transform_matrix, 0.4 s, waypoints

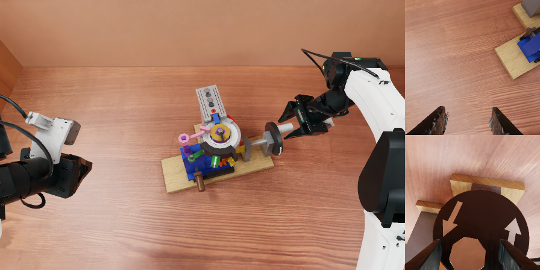R 439 -156 113, -2 58 -82, -94 -28 -17, 46. L 256 296 270, 55 -13 -82, -23 -97 0, 36. Camera 54 8 754, 49 8 -87, 5 -100 -6
right matrix: 0.328 -0.944 -0.024 0.439 -0.767 -0.281 0.577 -0.156 -0.552 -0.171 -0.816 0.113; gripper: 0.046
left matrix: 0.798 -0.234 0.555 0.256 -0.192 -0.972 -0.134 0.296 0.571 0.000 -0.821 0.270; gripper: 0.036

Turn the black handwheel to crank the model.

right matrix: 0.330 -0.944 -0.007 0.442 -0.770 -0.273 0.577 -0.158 -0.547 -0.185 -0.817 0.116
left matrix: 0.796 -0.234 0.559 0.256 -0.195 -0.972 -0.129 0.297 0.573 -0.006 -0.819 0.270; gripper: 0.037
